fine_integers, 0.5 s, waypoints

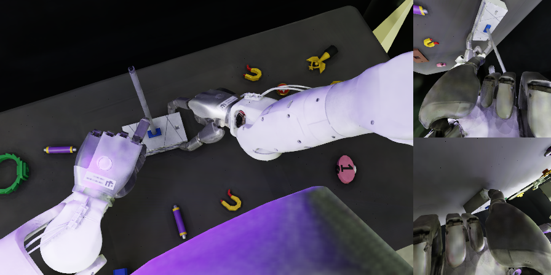R 518 -44 15, 6 64 -76, -100 10 0, 69, tips -38 -56 204, -37 -138 202, -14 -76 99, 6 -79 90, 22 -88 79. L 464 44 167, 55 -35 -76, 67 -35 65, 21, tips -43 81 195, -40 109 194, -18 73 100, 1 74 93, 22 80 85. Camera 187 29 789, 35 -14 -93, -37 -93 0
51795,-4430,1472,-17161,18882,6245,6899,-3754,-5632,20440,-3669,-13807,20229,-1361,-7635,9949,592,-7902,9019,2223,-8780,7922,46382,4402,16745,21265,12642,4157,2138,-4285,8084,19490,-3959,10886,19387,-1826,7331,9993,103,7412,9309,2157,8033,8534

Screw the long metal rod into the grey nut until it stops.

51797,-4429,1475,-17158,18888,6245,2623,-3749,-5632,20440,-3659,-13788,20229,-1361,-7635,9948,592,-7902,9019,2223,-8780,7922,47454,4520,14780,16137,15268,297,2389,-4276,8100,19484,-3956,10877,19383,-1826,7331,9994,107,7407,9315,2157,8033,8534
